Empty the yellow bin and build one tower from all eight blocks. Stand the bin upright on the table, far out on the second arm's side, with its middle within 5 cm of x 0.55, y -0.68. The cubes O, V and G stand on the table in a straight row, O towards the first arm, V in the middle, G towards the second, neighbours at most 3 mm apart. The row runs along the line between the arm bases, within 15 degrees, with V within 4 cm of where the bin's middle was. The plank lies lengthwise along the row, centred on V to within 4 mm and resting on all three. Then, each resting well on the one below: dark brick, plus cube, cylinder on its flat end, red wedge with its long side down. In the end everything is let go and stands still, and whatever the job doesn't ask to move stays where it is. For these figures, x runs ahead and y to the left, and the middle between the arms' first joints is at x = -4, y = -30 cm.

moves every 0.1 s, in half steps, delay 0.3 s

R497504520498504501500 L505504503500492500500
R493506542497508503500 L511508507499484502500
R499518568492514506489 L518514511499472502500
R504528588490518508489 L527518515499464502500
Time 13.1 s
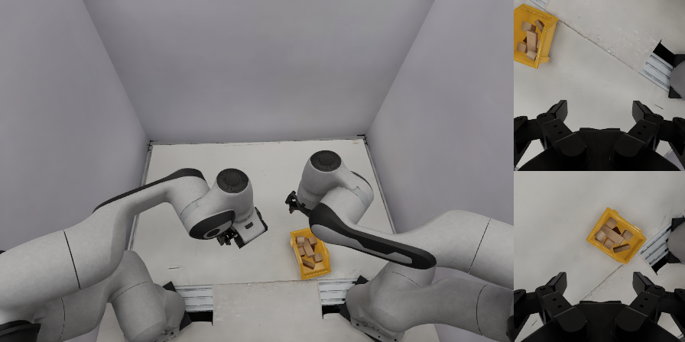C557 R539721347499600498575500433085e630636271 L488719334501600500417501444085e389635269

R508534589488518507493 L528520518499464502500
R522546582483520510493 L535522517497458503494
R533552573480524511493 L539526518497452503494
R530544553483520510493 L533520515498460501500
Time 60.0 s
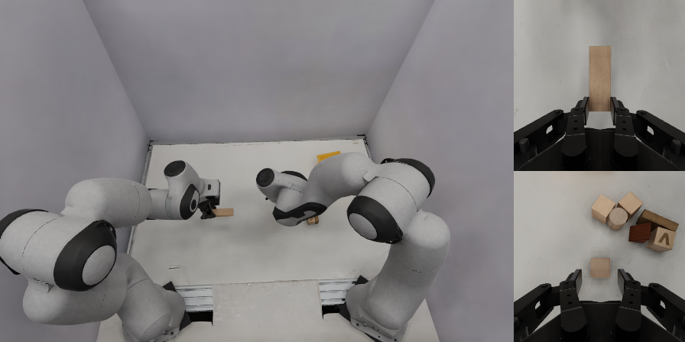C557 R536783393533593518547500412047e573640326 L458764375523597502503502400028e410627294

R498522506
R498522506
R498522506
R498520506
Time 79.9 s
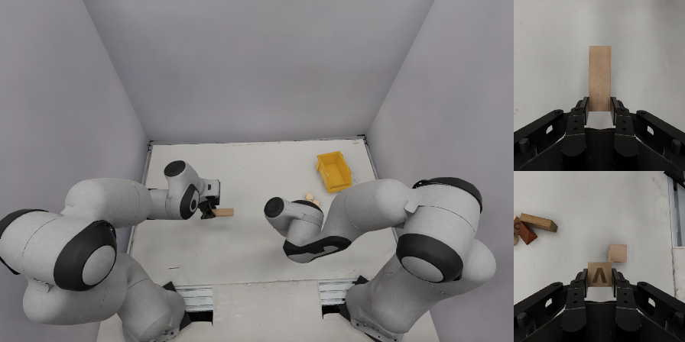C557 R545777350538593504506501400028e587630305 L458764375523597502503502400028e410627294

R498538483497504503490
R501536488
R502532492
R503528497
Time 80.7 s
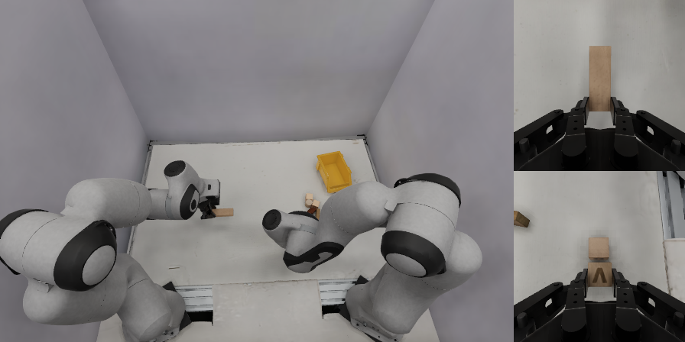C557 R545786343539592501503500400028e580632308 L458764375523597502503502400028e410627294

R503518503
R501514502
R501510504
R499506504
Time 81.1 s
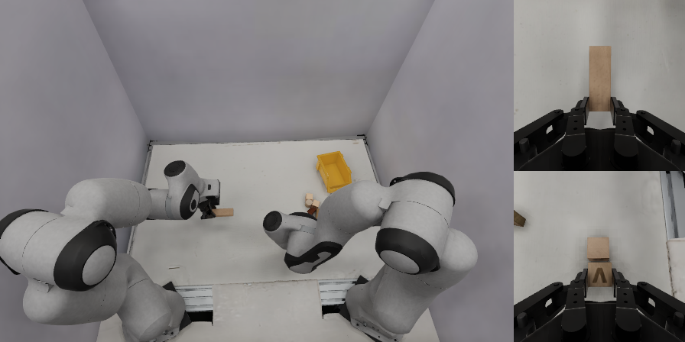C557 R546789343539592502503500400028e579633310 L458764375523597502503502400028e410627294

R499502504
R497502503
R497502503
hold
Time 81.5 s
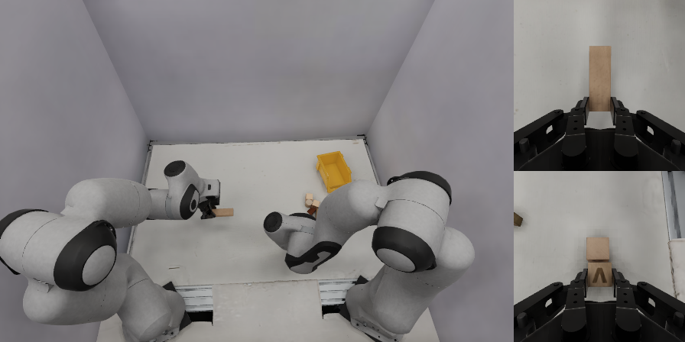C557 R547790343539592501503500400028e578633311 L458764375523597502503502400028e410627294

hold
hold
hold
hold
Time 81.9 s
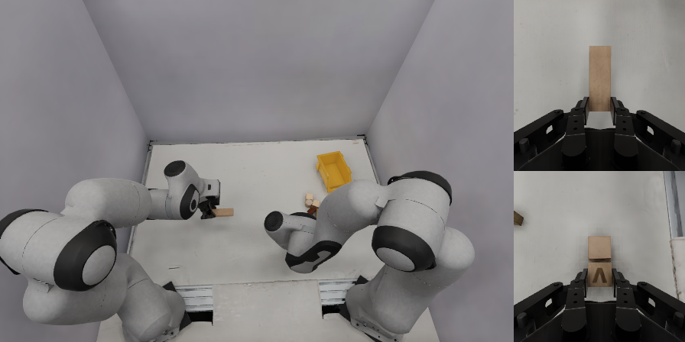C557 R546790344538592501502501400028e578633311 L458764375523597502503502400028e410627294

hold
hold
hold
hold
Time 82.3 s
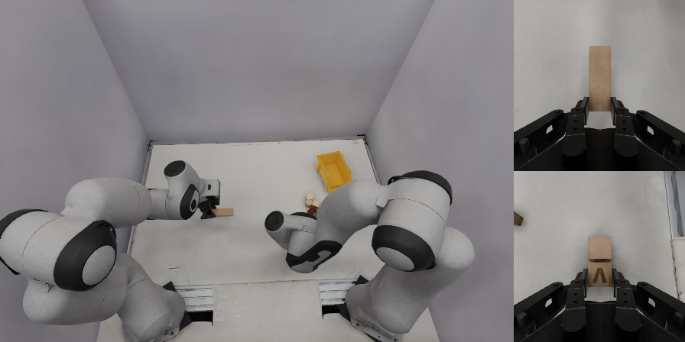C557 R546790344538593501502500400028e578633311 L458764375523597502503502400028e410627294

hold
R502498501500500500522
R500498500500500500522
R500498500500500500522
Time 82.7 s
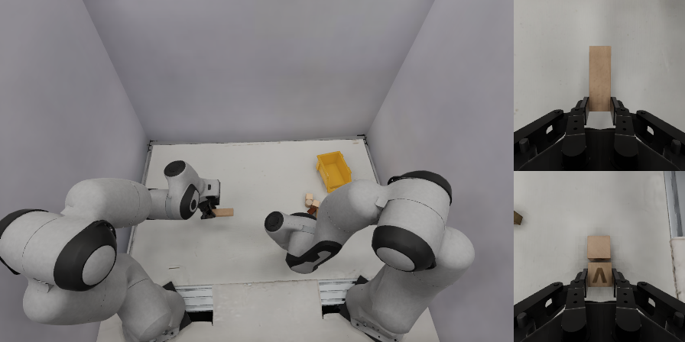C557 R546790343538593501503500400028e578633311 L458764375523597502503502400028e410627294

R500498500500500500514
R500498500498500499506
hold
hold
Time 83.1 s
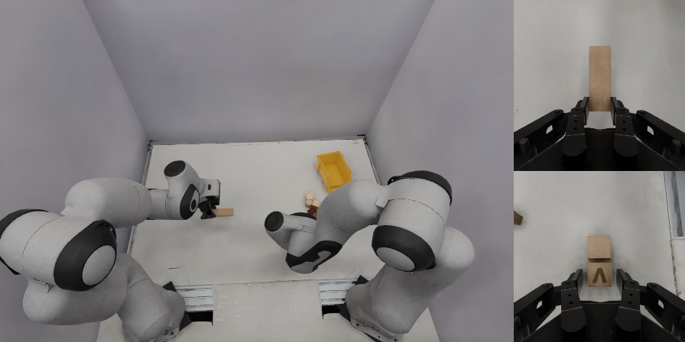C557 R546790343538593501503500400047e578633311 L458764375523597502503502400028e410627294

hold
hold
hold
hold
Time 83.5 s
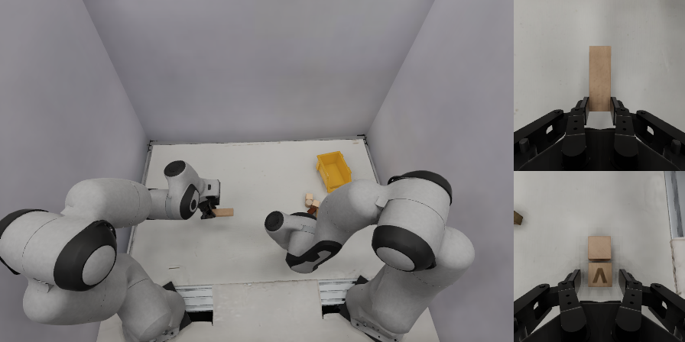C557 R546790343538593501503500400050e578633311 L458764375523597502503502400028e410627294

hold
R492480500
R485462500
R477438500
R470418503
R485418527502508501500
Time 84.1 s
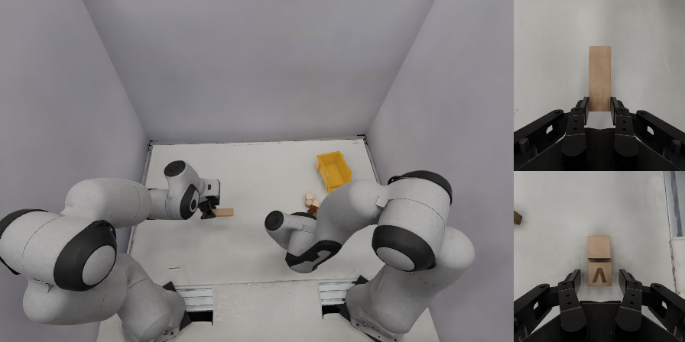C557 R546790343538593500503499400050e579633310 L458764375523597502503502400028e410627294

R501424550502516501500
R511448544502514501500
R526466560501520498500
R536480569499524498500
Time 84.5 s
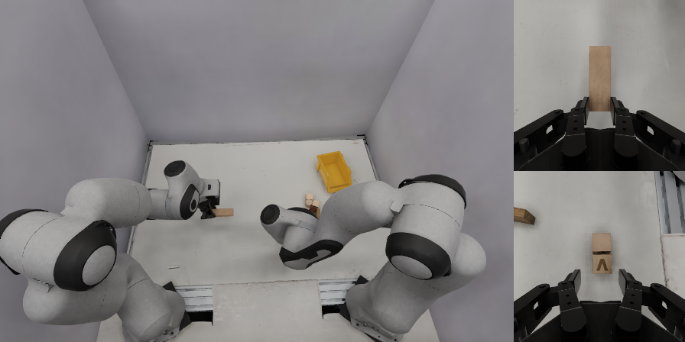C557 R542781345537593500501499400050e583631307 L458764375523597502503502400028e410627294

R538484578499526498500
R539490587499528498500
R538496593499530498500
R534502590499530496500
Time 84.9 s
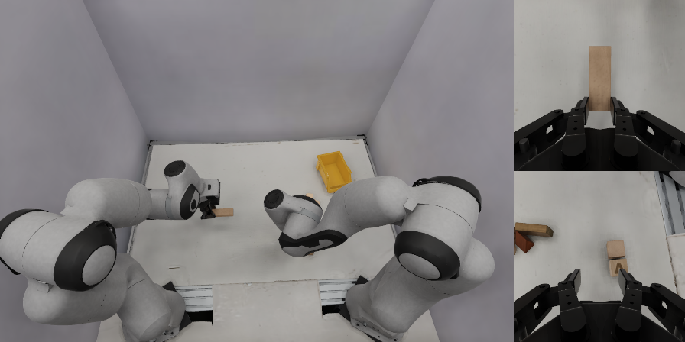C557 R545775354536593497491500400050e587630306 L458764375523597502503502400028e410627294

R534508592497530495500
R534510592497530495500
R532512591497528495500
R533514593497528495500
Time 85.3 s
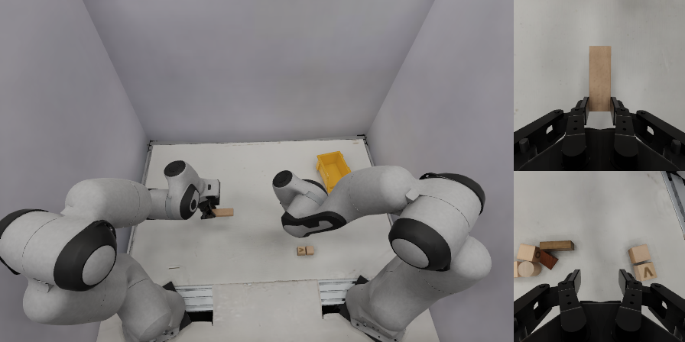C557 R551773367535593492477501403050e588631310 L458764375523597502503502400028e410627294

R533518593497530495500
R533520593497530495500
R531524587497526495500
R526526575497522495500
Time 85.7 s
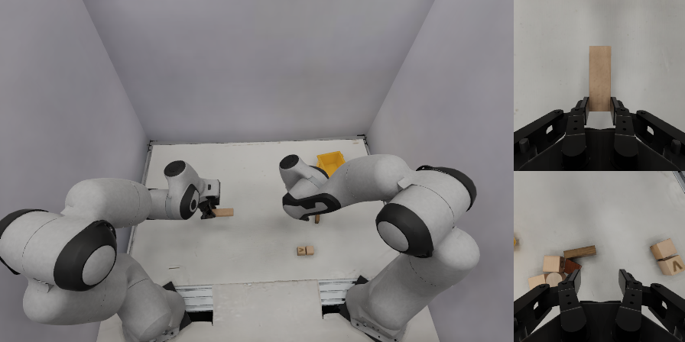C557 R556774379533593487463500407050e585633317 L458764375523597502503502400028e410627294

R521524561497520495500
R516522550497516495500
R514518543497514495500
R512512534497510495500
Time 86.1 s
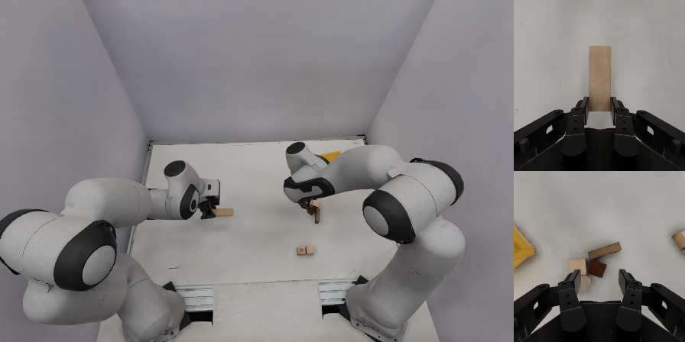C557 R561776391531593482451500413050e582636324 L458764375523597502503502400028e410627294

R510514523497506495500
R510516517499504496500
R512520511
R512522511
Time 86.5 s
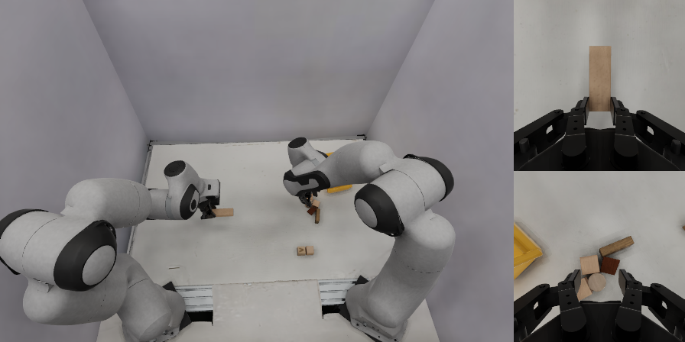C557 R562779396530593480446500416050e580639328 L458764375523597502503502400028e410627294

R513522512499504498500
R511520515
R507514514
R504510516
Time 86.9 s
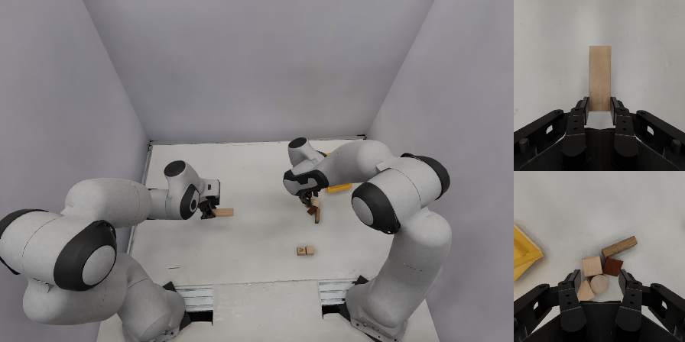C557 R563780396531593479445499417050e579640330 L458764375523597502503502400028e410627294

R502508515
R503506513
R503506513
R503506511
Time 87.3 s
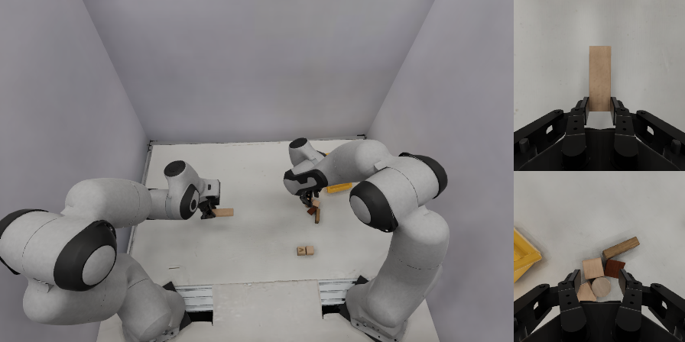C557 R564782396531592478444499417050e579641331 L458764375523597502503502400028e410627294

R500506508
R499506504
R496504501
R496500499
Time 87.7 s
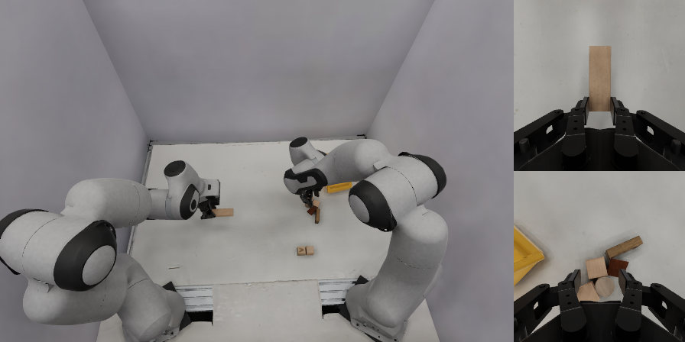C557 R565782397531592478444499417050e578641331 L458764375523597502503502400028e410627294

hold
hold
hold
hold
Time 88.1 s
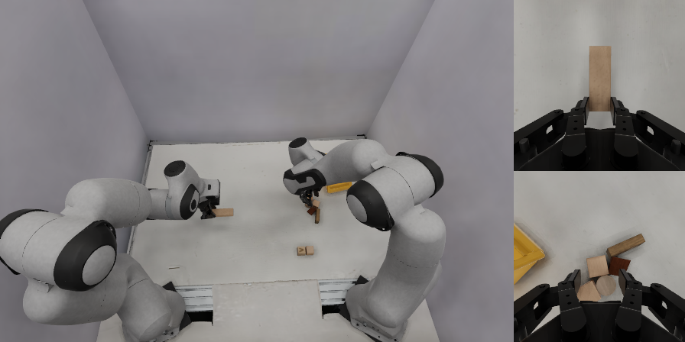C557 R564783398531592478444499417050e578642332 L458764375523597502503502400028e410627294

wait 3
R503506495
R506514493
R508518492
R508520492
R511522490
R511524490
R511526490
